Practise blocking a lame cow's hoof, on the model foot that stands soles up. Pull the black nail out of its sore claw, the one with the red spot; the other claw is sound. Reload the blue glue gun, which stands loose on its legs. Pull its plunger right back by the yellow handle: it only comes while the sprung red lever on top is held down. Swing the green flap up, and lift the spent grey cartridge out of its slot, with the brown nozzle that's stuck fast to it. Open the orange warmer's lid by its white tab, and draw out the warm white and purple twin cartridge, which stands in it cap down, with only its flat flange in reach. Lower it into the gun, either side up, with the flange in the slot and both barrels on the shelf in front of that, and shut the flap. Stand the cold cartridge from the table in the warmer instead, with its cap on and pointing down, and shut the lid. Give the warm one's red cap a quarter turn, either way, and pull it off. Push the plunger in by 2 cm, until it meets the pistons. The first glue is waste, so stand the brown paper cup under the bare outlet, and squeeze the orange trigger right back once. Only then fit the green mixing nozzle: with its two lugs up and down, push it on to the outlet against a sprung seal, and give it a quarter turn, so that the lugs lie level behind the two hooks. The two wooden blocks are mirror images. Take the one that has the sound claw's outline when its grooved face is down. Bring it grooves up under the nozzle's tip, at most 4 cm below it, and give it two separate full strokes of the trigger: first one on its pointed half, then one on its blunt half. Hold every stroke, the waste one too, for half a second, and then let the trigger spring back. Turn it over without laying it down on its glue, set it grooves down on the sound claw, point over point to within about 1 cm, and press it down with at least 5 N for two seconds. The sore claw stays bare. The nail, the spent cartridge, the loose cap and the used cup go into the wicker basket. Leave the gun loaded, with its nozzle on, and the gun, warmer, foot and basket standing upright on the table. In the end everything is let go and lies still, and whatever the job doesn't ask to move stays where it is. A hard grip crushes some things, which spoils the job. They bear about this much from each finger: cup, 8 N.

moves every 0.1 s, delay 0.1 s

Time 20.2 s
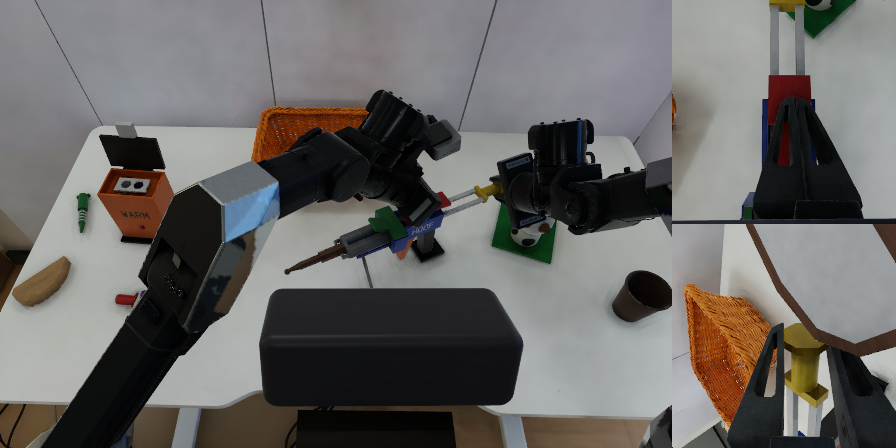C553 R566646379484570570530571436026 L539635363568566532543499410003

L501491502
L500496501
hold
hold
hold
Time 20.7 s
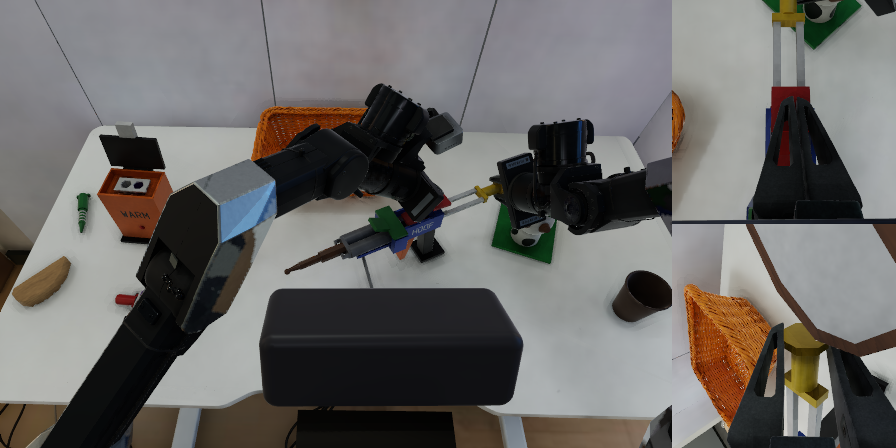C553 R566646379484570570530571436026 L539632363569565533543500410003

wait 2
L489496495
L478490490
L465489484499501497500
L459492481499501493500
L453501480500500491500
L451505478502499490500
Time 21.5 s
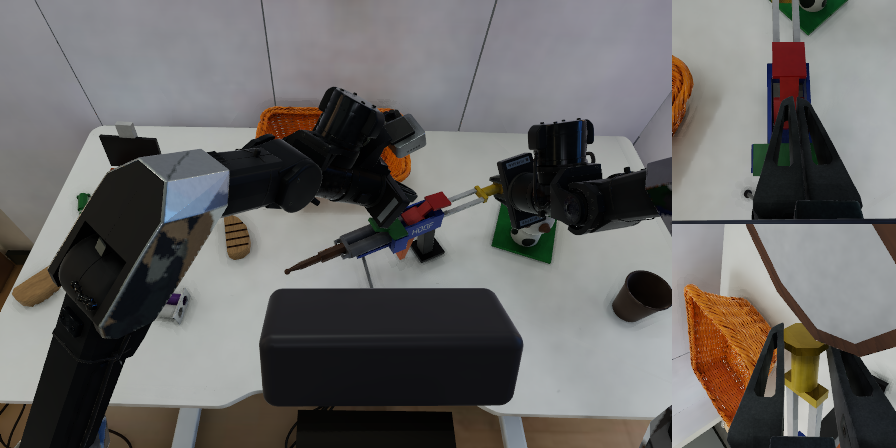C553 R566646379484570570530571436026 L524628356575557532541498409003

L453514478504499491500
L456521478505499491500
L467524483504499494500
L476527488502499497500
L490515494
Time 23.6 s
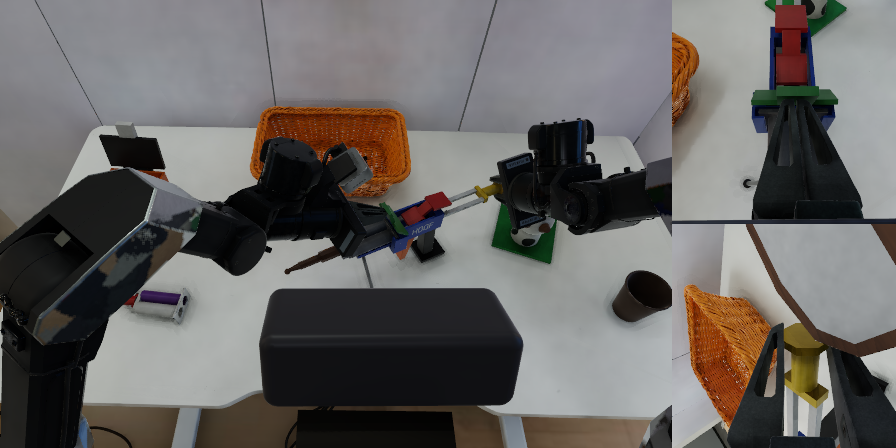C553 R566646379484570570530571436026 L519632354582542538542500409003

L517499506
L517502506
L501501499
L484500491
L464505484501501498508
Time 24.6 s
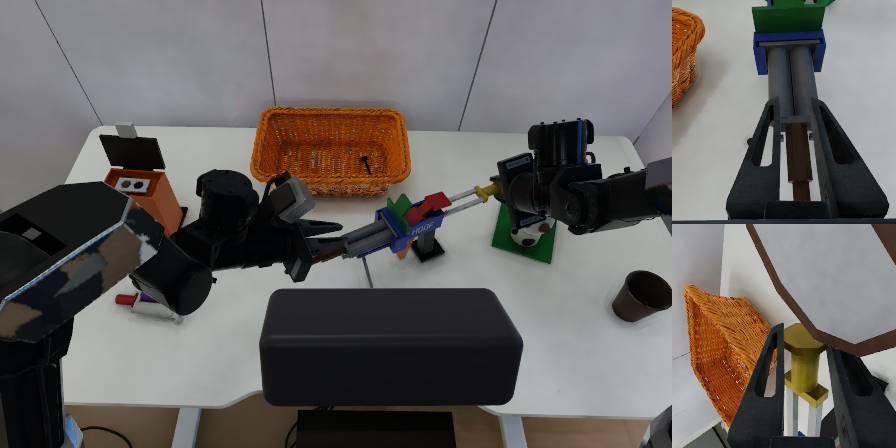C553 R566646379484570570530571436026 L497638344586534538540502408027

L465513482498497500507
L474511486498497499500
L487505492
L495504497
L500502499
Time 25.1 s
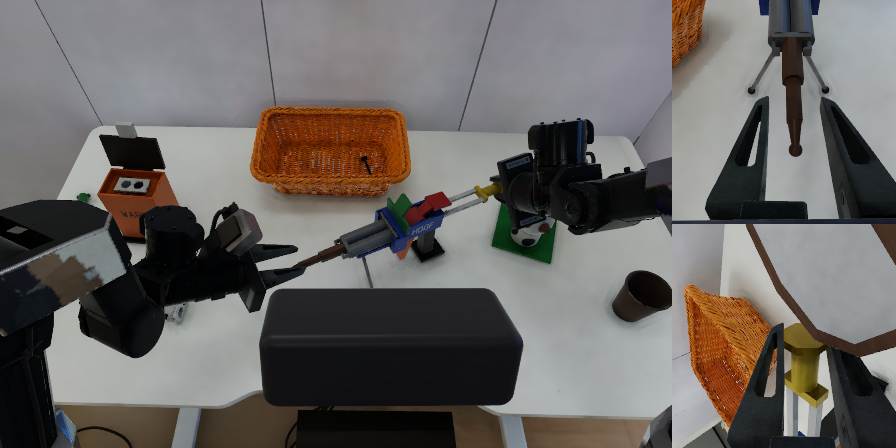C553 R566646379484570570530571436026 L486641339585532541543501410033

hold
L510507504499500501500
L521512509498500502500
L527513511
L526511510
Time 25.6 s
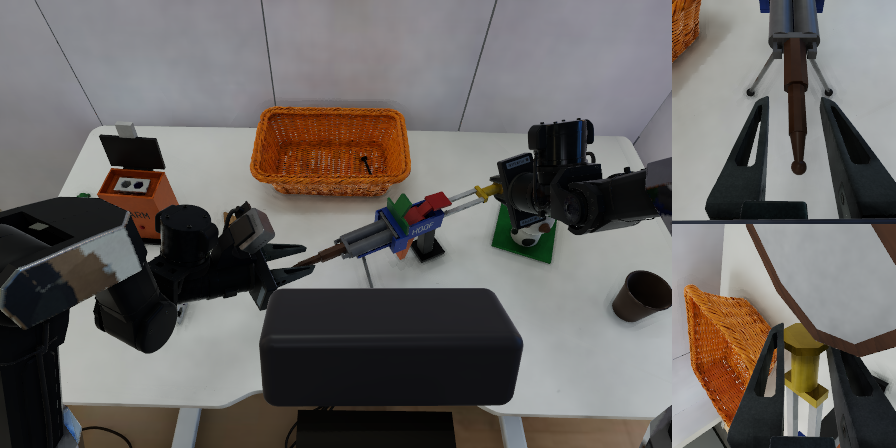C553 R566646379484570570530571436026 L492644342585534541543500410033

L516507506500501500474
L506503502500501500474
L502500501500500500486
L501499501500500500492
L501499500500500500492
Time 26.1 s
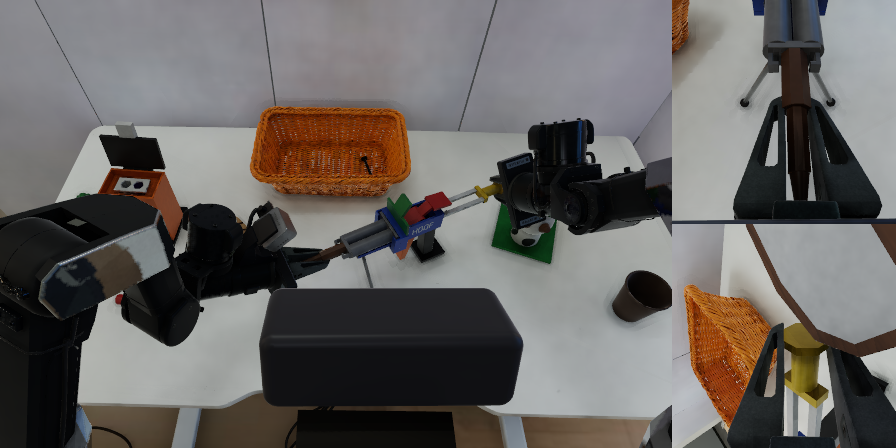C553 R566646379484570570530571436026 L496647343585535540542500409016

L501499501501500500492
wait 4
L501490500
L501481500
L500471500
L500466500
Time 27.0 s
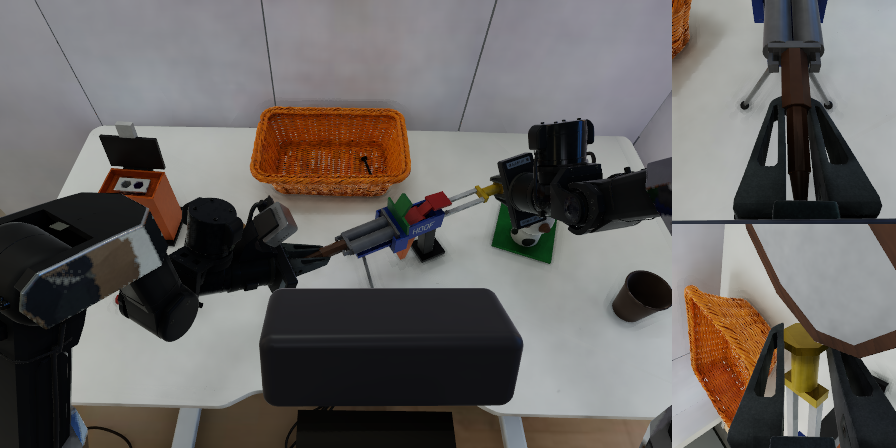C553 R566646379484570570530571436026 L496642343585536539542499409016

L500466501
L500467501
L499480500
L499491500
hold
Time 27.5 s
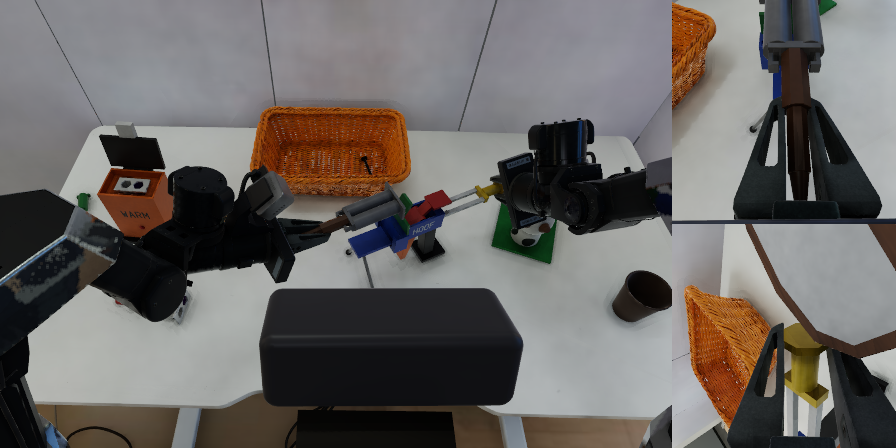C553 R566646379484570570530571436026 L496629343585534540542501409016

L499502500
L499502500
hold
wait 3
L494498513496498498490
L488495528494496497490
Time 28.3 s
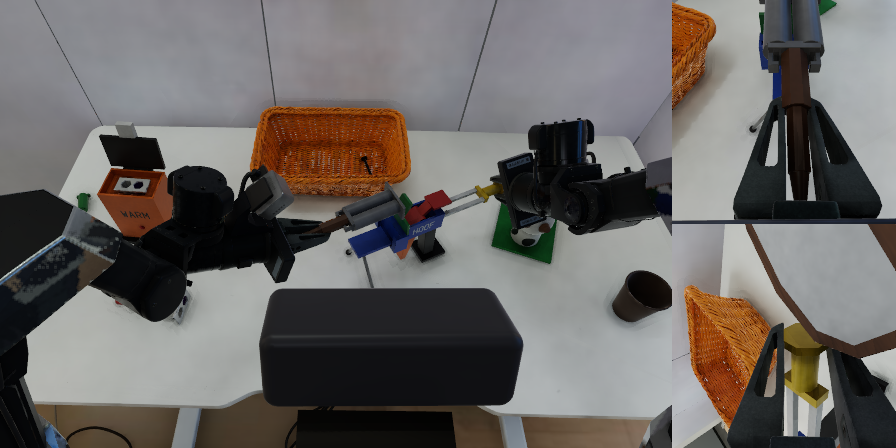C553 R566646379484570570530571436026 L496630344585535539542498409016

L483495550494493502490
L482497560494492507490
L483499565496493513490
L485501565498494518490
L486502564500494519490
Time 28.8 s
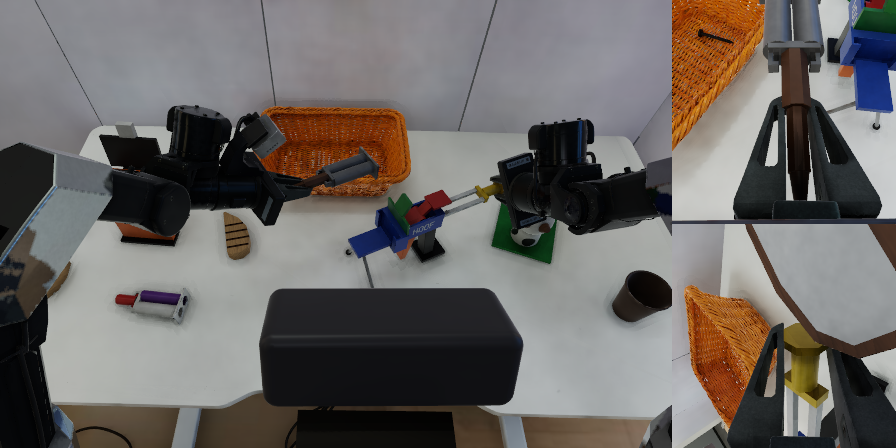C553 R566646379484570570530571436026 L487631370573553543552497415016

L486502563501495518490
L486507560503496517490
L487511559505496516490
L493522547504496511490
L498531536504497506490
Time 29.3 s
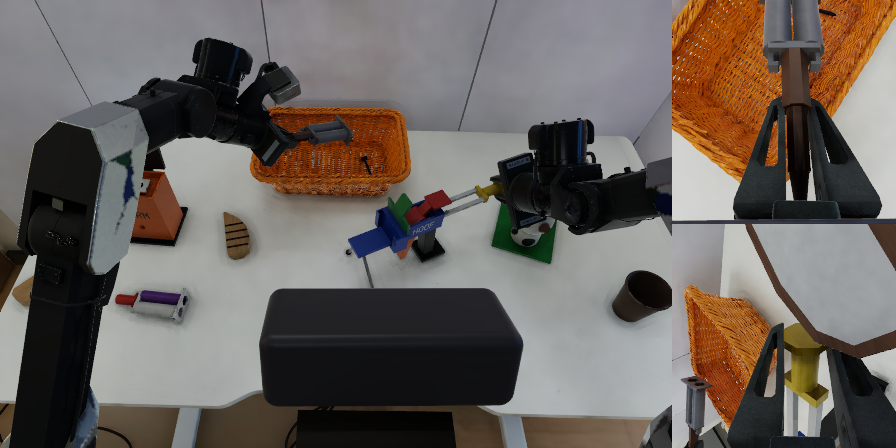C553 R566646379484570570530571436026 L481636397552569551557517419016

L502538523502499503490
L503539517
L503534513
L503528511
L502513507501500500515
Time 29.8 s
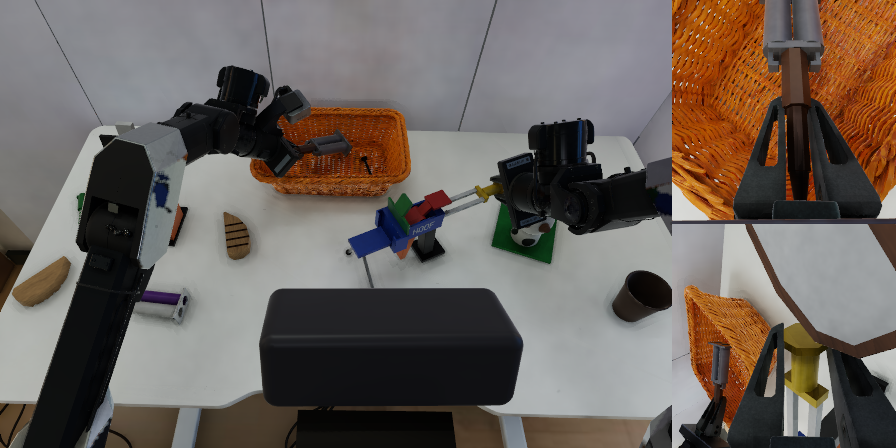C553 R566646379484570570530571436026 L482655405550570551556518419016

L500502504501500500515
L500496502501499500511
L500497501
hold
hold
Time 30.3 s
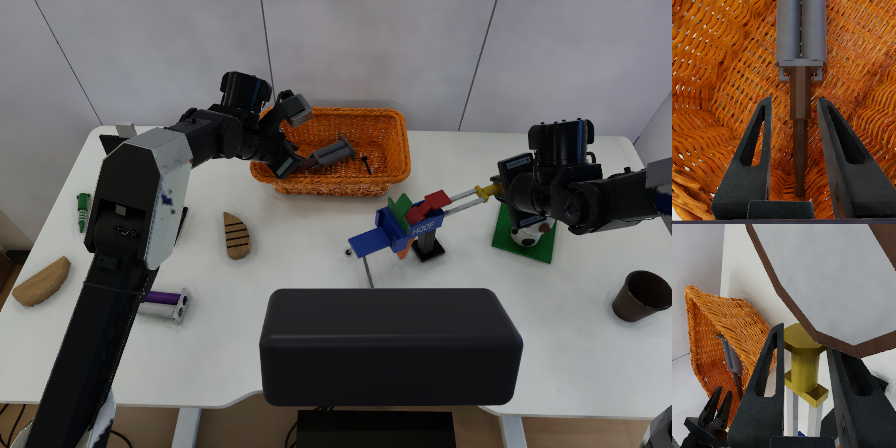C553 R566646379484570570530571436026 L482655406550570551557519420029

hold
hold
hold
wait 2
L498487496
L496473492
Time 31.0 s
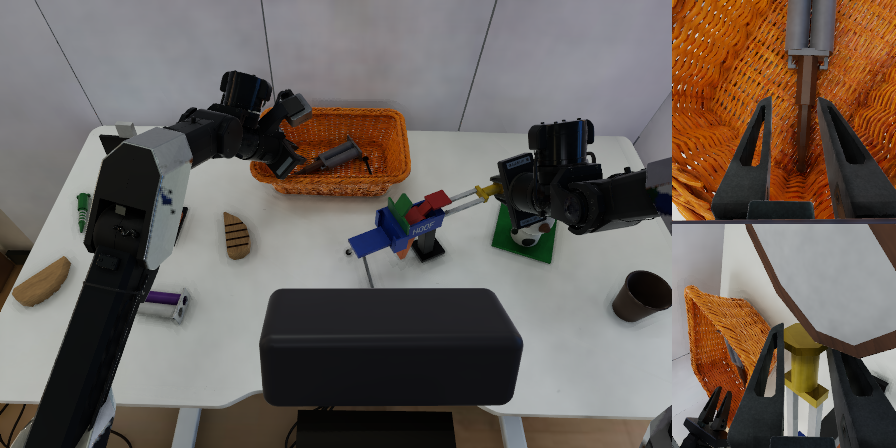C553 R566646379484570570530571436026 L482654406549570551557519420029

L488455484499498500500
L482447477496495499500
L464461471491486498508
L450478468487479497508
L442493464486475497511
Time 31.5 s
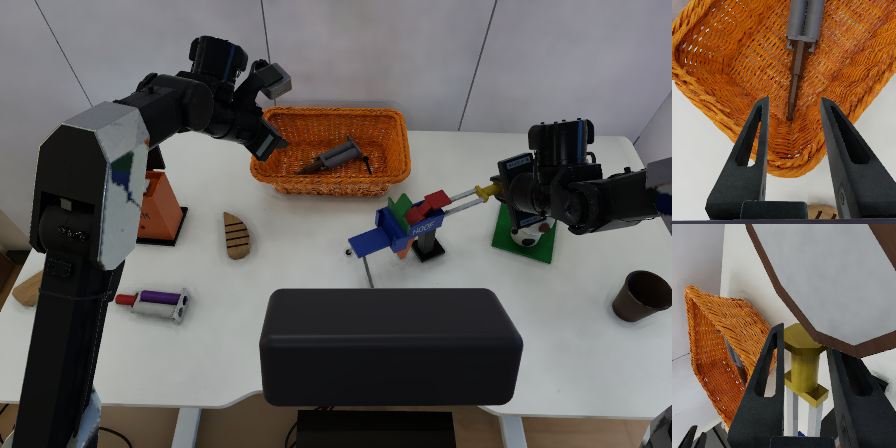C553 R566646379484570570530571436026 L470635394543574552570508430037

L442497464487473498507
L444498462489472497510
L445497463492471496507
L441498470496475498510
L437500478499479500507
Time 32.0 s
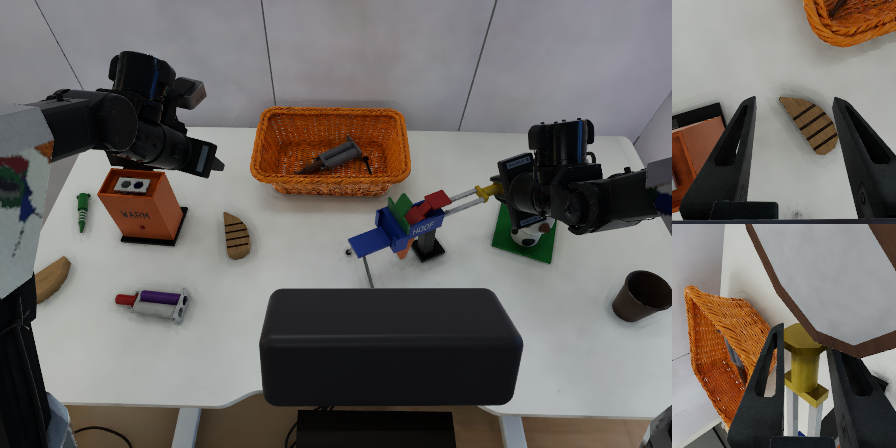C553 R566646379484570570530571436026 L442634377521581554595495470052

L436500489503484502511
L439502495505488503508
L451502498505492503505
L462502498503494503500
L481501499502497501500
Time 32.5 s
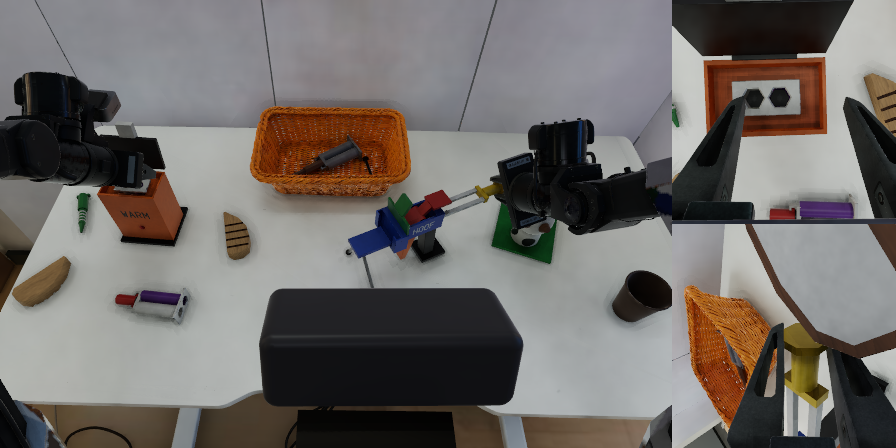C553 R566646379484570570530571436026 L416634374506578562599500490063

L494501499
hold
hold
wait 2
L500511505491500501500
L500522511482501501500
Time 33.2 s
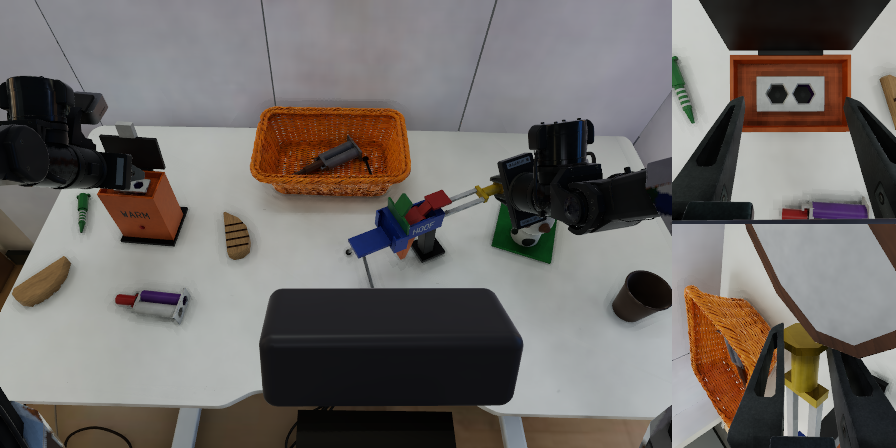C553 R566646379484570570530571436026 L414635373505580560600500491063

L500527512486501501500
L500528507494500500500
L501516500498500500479
L501505499499500500479
L501501500500500501489
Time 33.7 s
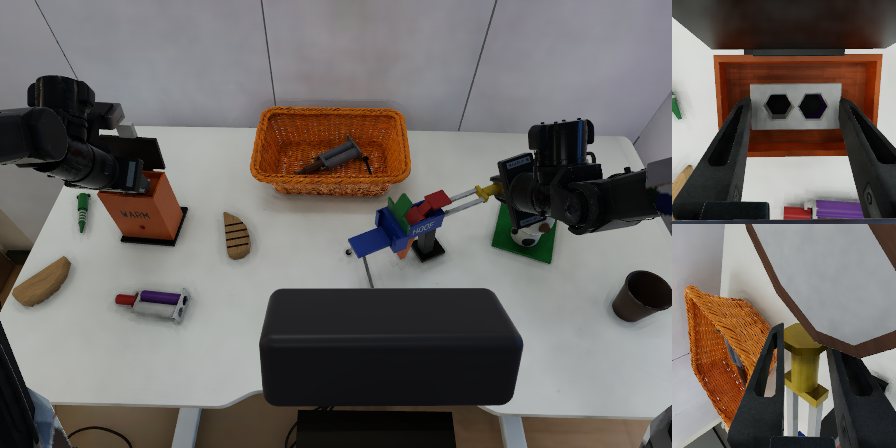C553 R566646379484570570530571436026 L414644376506587549600499490053

L500501500500500501490
L500501500500500500490
L500501500500500500490
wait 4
R500500500500500500515 L500489501
R500500500500500500515 L500478502
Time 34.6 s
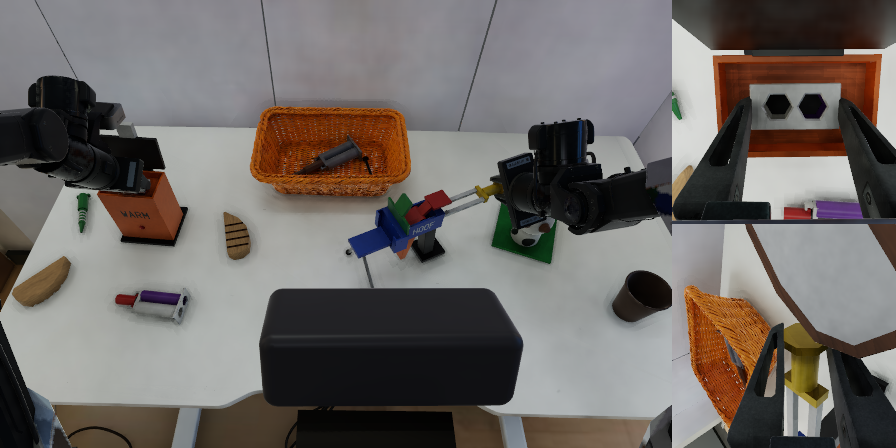C553 R566646379484570570530571436029 L414644376505587549600499490053

R502489492500500500510 L500461503
R503477484 L500450502
R494463477503493494500 L500444503
R483459474505486489500 L500443503
R468469481506479485500 L505447502502501500490
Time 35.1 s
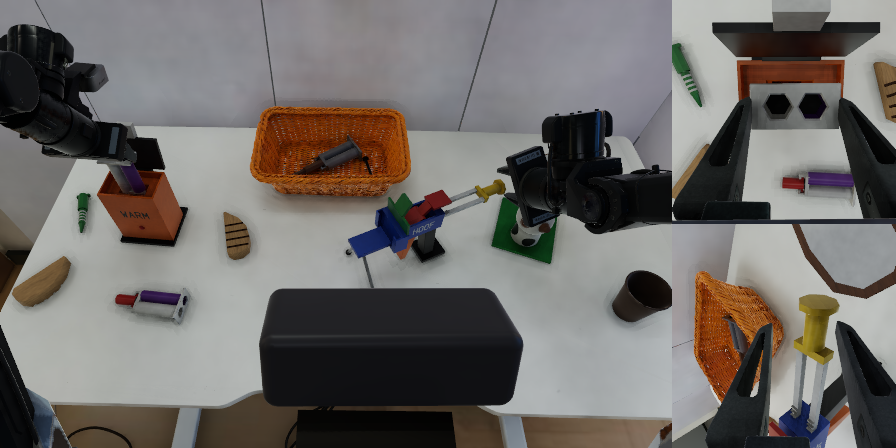C553 R565635372483568571542570442039 L414622376505588548600499490053

R459481489507475482500 L509451502502503500490
R455490493508474481500 L533470498502510497490
R455490493509474481500 L554485494502517494490
R456489495510475481500 L567501490499520491490
R456489496512475482500 L566508491499519488490
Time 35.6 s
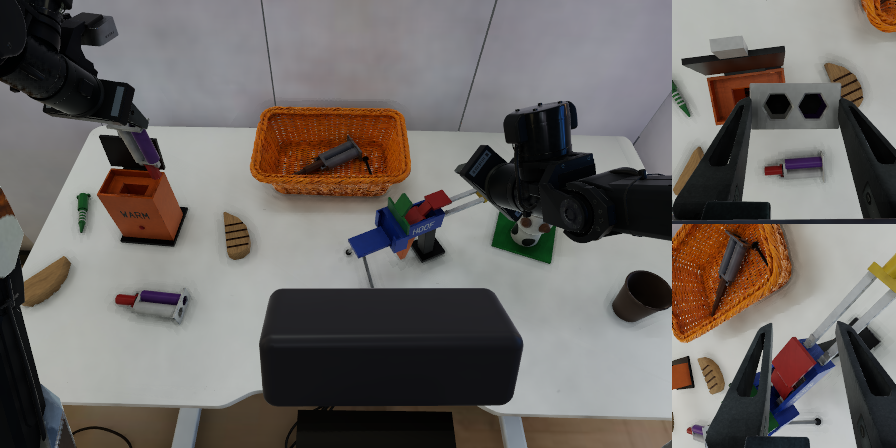C553 R545627367474564572582554482039 L432610375521586547596492472053

R456491496514475483500 L565511492500519488490
R456492496515476483500 L564511491500519490490
R455494495517477484500 L566510491502519489490
R454494494518477485500 L566510491503519488490
R451495493519477485500 L561511490502518489490
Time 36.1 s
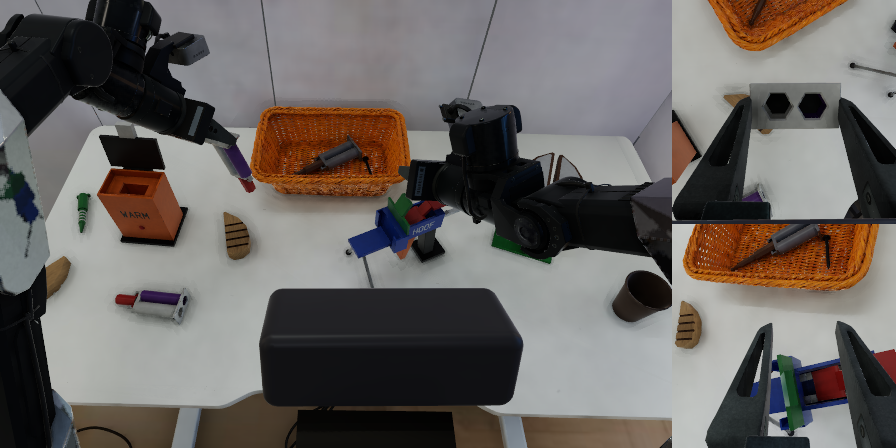C553 R523622365459551576591523534039 L464615372552577537578475443053

R449497493520478485500 L558510492503517489490
R446498492521479486500 L546509494503513492490
R445498492522480487500 L535509494502510494490
R453499493519484490500 L519504496501505497490
R463500494515488493500 L507501498
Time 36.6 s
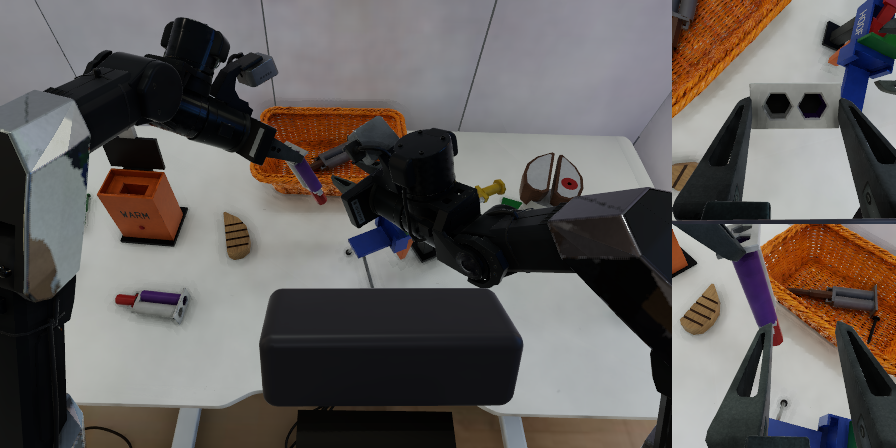C553 R498619362442534574574482565039 L485620369567568528561469427053

R480500496508494496500 L501498500
R493500499 L500497500
L500498500
L500498500
L500498500
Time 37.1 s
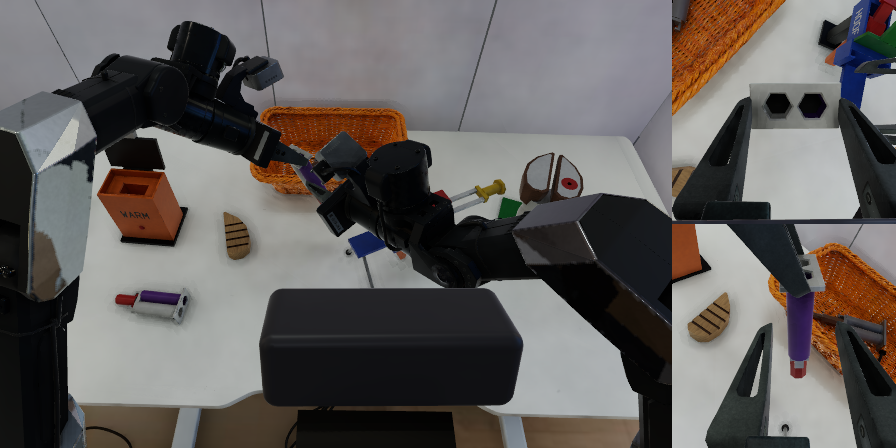C553 R493619361440530574569475567039 L485619369568568528561469427053

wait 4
R495504506
R489507513499499500500
R484512519
R482514522
R485512520
R488510516
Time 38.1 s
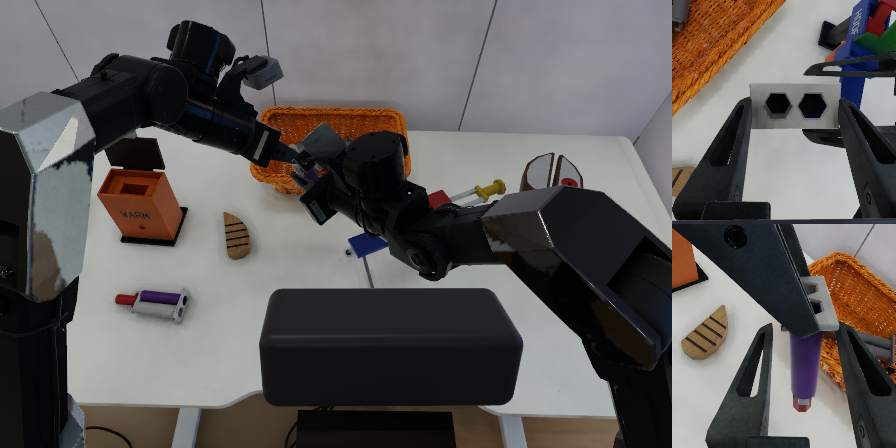C553 R486623369439530573569475568039 L485619369568568528561469427053

R493505509499499500470
R498502504499499500470
R501501501499500500483
R500501500500500500491
R500501500500500500491
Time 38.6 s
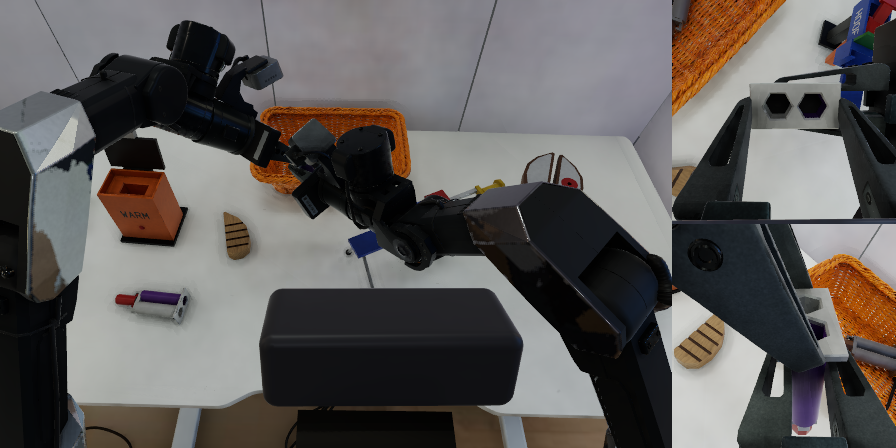C553 R484624371439531573568475569020 L485619369567568528561469427053

R500501500499500500491
hold
hold
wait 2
L501500500500500500518
L501500500500500500518
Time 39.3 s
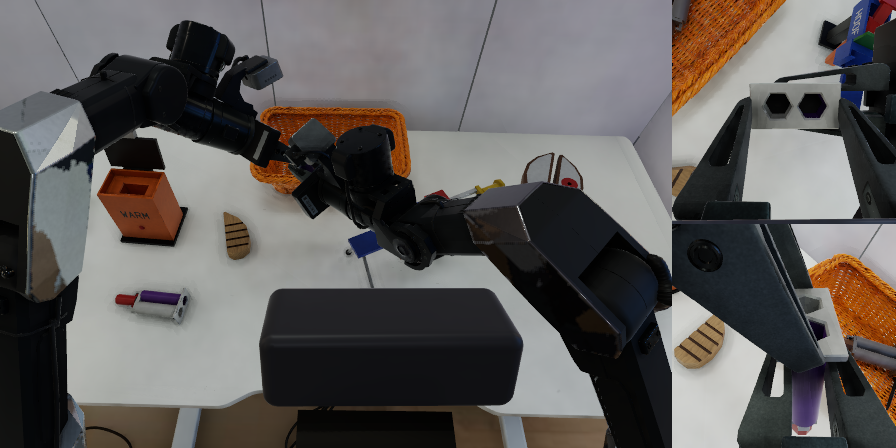C553 R484624371439531572569476569020 L485619369568568528561469427058

L500500499500501500512
hold
hold
hold
hold
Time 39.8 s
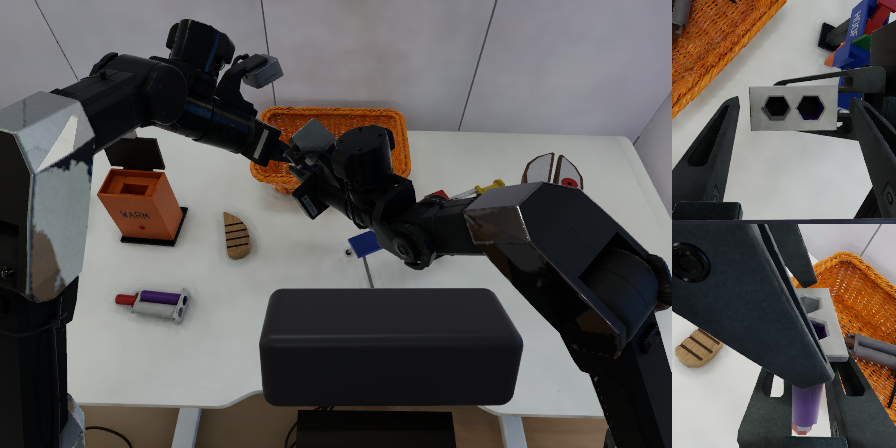C553 R484625371439532572569476569020 L485619369568568528561469427070

L491493497
L483484493
R500499500495502509490 L476479489503497505494
R499498500489505517490 L474479485505494511494
R501499500485506522490 L485491484505494514490
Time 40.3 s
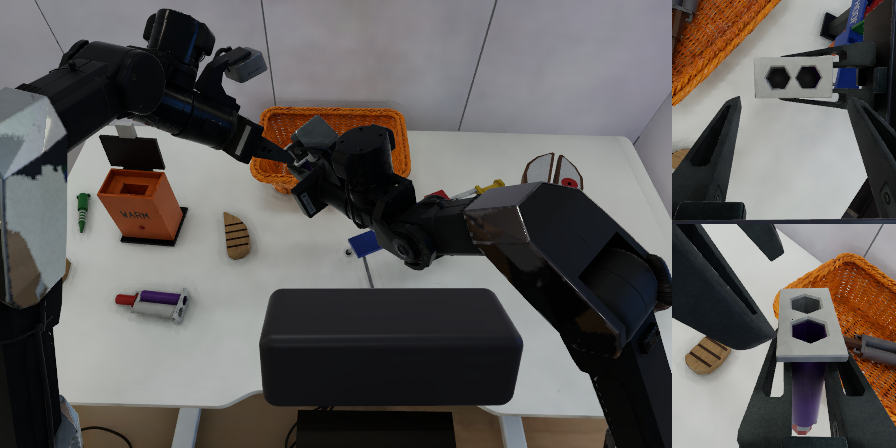C553 R483623371437529572573490567020 L477613365561572532566476428065

R501499500483507524490 L496503486505494515493
R502500501483507524490 L502507490502497509500
R500499501483506524490 L503504495
R501500501482506524490
R501499501482506524490
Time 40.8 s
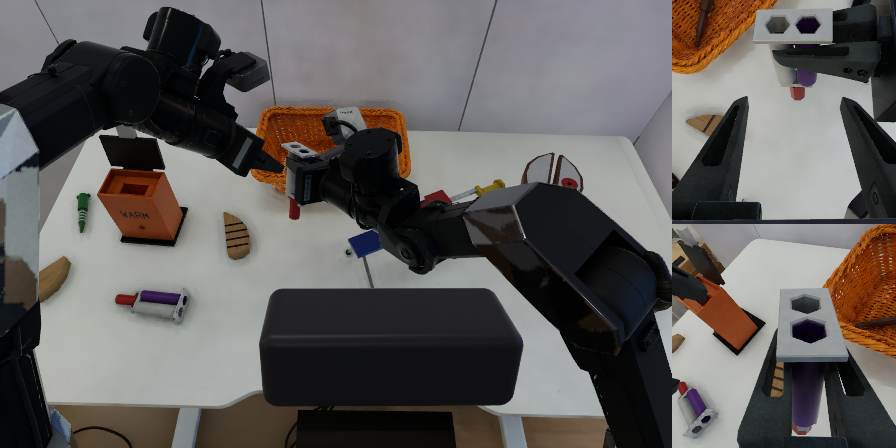C553 R483622371434524571572546552020 L476613361550578538571488430059

R501499501483505525490
R501499501483505525490
R502501501482504524490
R501500500482504524490
R501499501482504524490
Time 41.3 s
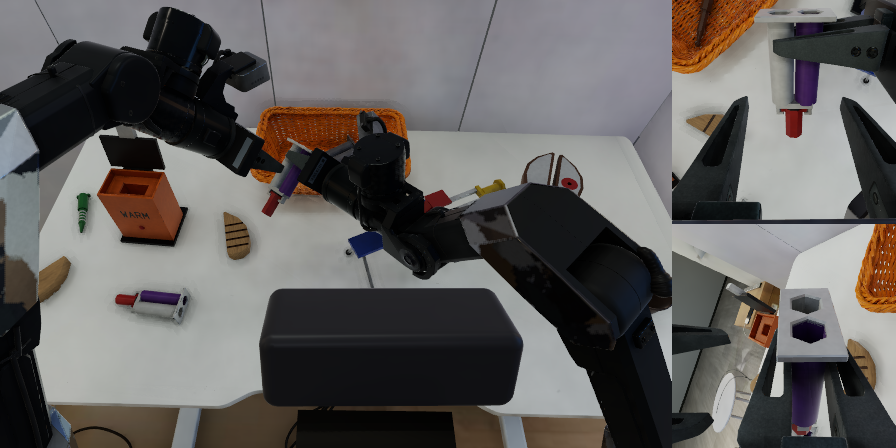C553 R483621371430517570544587523020 L476613361550578538571488431059

R501500500482503524490
R501500501484503520490
R502501501487502516490
R501500501494501509490
hold
